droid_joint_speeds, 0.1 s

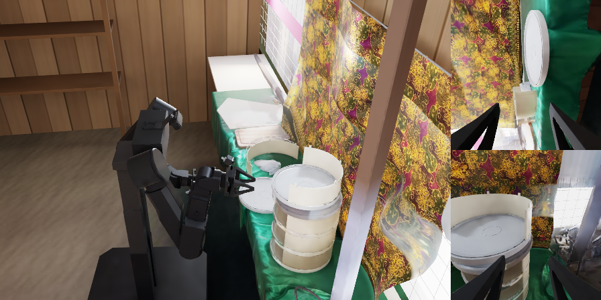R joints -24 7 -4 -145 2 -5 84, 487 -259 421, 98 -16 -7, -16 -99 0, 49. L joints -35 -25 -32 122 -82 1 -41, 330 162 91, 98 4 -21, -21 -1 -98, 59. Torso joints 80. Base. Camera 364 -1468 1397, 2 83 -56, 100 -2 0

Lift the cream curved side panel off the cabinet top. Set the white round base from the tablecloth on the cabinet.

[0.00, 0.00, 0.00, 0.00, 0.00, 0.00, 0.00, 0.50, 0.00, 0.00, 0.00, 0.00, 0.00, 0.00, 0.00, 0.40, 0.000, 0.046, 0.000, -0.01]
